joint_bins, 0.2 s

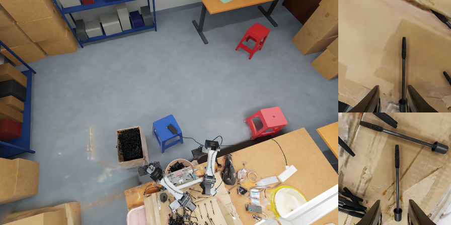R joints 32 113 98 -78 10 99, 326 -102 191, 5 -17 -98, -92 -39 2, 29. L joints -26 93 71 -60 -10 -49, 294 157 182, 19 10 -98, 40 -92 -1, 29. Camera 236 -154 1726, -40 13 -90, 31 95 0

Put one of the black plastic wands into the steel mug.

124 127 120 136 128 124 77 133 135 129 131 132 132 77
